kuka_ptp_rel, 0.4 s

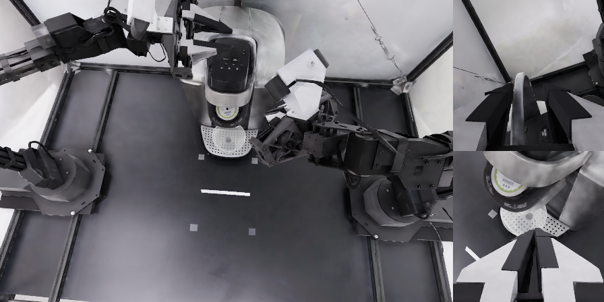R joints 8 -12 6 -42 72 60, 76 -82 353, 57 48 -67, 67 -74 3, 0. L joints 38 -7 14 87 -37 -62, 205 12 406, 3 -100 -5, -93 -1 -37, 24. Camera -160 -18 786, 36 3 -93, 7 -100 0

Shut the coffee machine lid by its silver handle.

R: PTP_REL {A1 -15.72, A2 -2.61, A3 -3.03, A4 24.76, A5 -2.52, A6 -36.45}
L: PTP_REL {A1 -6.65, A2 -3.44, A3 8.78, A4 -12.94, A5 5.97, A6 34.68}
L: GRIP(24.0)
